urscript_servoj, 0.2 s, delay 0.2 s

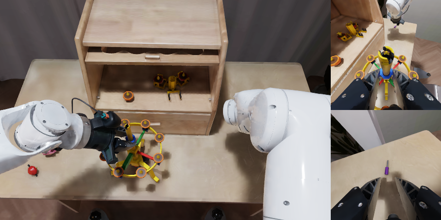R joints 13 -81 -91 -71 -104 -38 -21, 478 -436 57, 10 -67 -74, -95 15 -27, 35. L joints -7 -29 22 -117 -73 32 -17, 394 52 206, 22 -62 -75, -94 -35 1, 27. Camera 94 -45 861, 52 -1 -85, -1 -100 0
servoj([0.2298, -1.4093, -1.5893, -1.2456, -1.8181, -0.6696, -0.3646]) # right
rq_move(154) # right
servoj([-0.1287, -0.4990, 0.3783, -2.0408, -1.2807, 0.5543, -0.2951]) # left
rq_move(177) # left

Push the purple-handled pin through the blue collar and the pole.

rq_move(153) # right
servoj([-0.1212, -0.5029, 0.3831, -2.0369, -1.2748, 0.5470, -0.2919]) # left
rq_move(255) # left
